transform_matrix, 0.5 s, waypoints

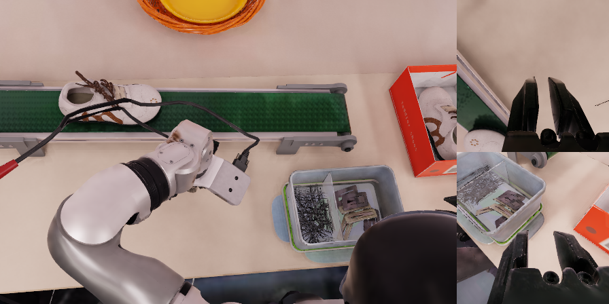R 228 -284 105, 57 58 -58, 71 -71 -2, 26. L 269 152 107, 7 -6 -100, -88 46 -9, 11. Camera -3 195 852, 40 -13 -91, -4 -99 12
right matrix: 0.420 0.708 0.568 0.228 0.403 -0.706 0.583 -0.284 0.813 -0.016 -0.582 0.105; gripper: 0.026
left matrix: -0.468 -0.882 0.065 0.269 -0.884 0.464 -0.063 0.152 0.026 -0.087 -0.996 0.107; gripper: 0.011

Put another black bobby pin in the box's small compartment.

right matrix: 0.421 0.708 0.568 0.228 0.403 -0.706 0.582 -0.284 0.813 -0.016 -0.582 0.104
left matrix: -0.593 -0.786 0.174 0.282 -0.787 0.611 0.079 0.290 -0.168 -0.090 -0.982 0.059; gripper: 0.016
